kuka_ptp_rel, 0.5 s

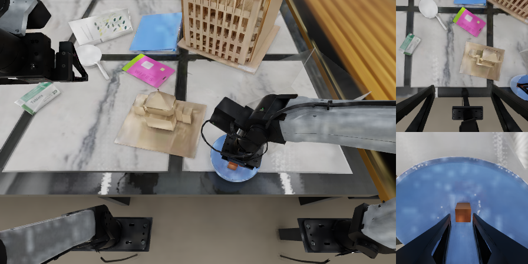R joints 55 104 69 -51 0 75, 194 -32 49, 5 7 -100, -34 -94 -8, 40. L joints 14 77 98 -85 6 10, 270 357 306, 45 -1 -89, 3 -100 2, 98. Camera 2 77 556, 50 0 -87, 0 -100 0

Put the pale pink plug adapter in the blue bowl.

R: PTP_REL {A1 -4.44, A2 -0.17, A3 24.24, A4 -19.01, A5 -2.31, A6 -16.86}
R: GRIP(39.3)
